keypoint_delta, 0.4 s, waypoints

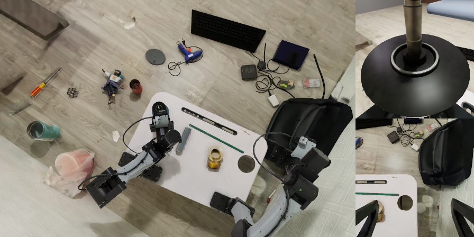R 404 1029 12, 19 88 44, 91 1 -41, 97. L -77 1232 202, -14 32 94, 99 2 14, 31. Camera 1595, 0 99 13, 100 0 0

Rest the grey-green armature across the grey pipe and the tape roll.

R500500500496500502504500499 L500487502469497496531499504
